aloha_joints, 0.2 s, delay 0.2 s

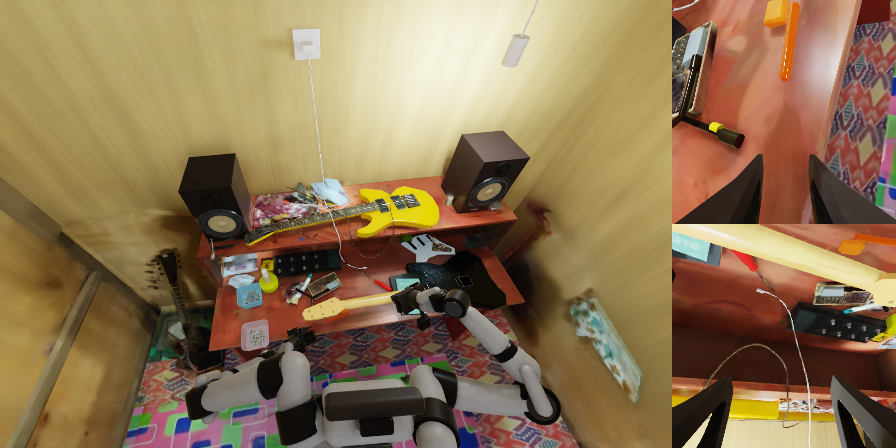R joints 42 93 89 -146 -38 -62 -31, 358 -185 310, 56 26 -78, -43 90 -1, 63. L joints -14 73 -63 -109 1 -13 7, 335 161 35, 58 -61 -54, -81 -37 -45, 29. Camera -57 76 1228, 64 -4 -77, -6 -100 0
[-0.246, 1.270, -1.107, -1.902, 0.011, -0.221, 0.115, 0.32, 0.741, 1.618, 1.562, -2.541, -0.665, -1.078, -0.536, 0.70]

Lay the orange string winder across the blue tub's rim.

[-0.203, 1.225, -1.064, -1.922, -0.016, -0.167, 0.119, 0.33, 0.741, 1.618, 1.562, -2.541, -0.665, -1.078, -0.536, 0.71]
